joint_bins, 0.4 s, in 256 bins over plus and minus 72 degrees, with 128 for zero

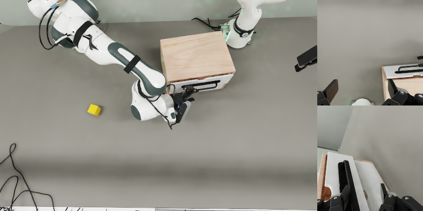R joints 32 61 20 -63 56 125 -38, 457 190 136, -41 79 -46, 47 -25 -85, 57. L joints -1 0 -4 -86 1 82 -9, 524 478 486, -8 2 -100, 5 -100 -3, 88. Camera 797 34 930, -34 -4 -94, 0 100 -4

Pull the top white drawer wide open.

126 117 128 122 127 126 132 163 128 128 128 128 128 128 128 254
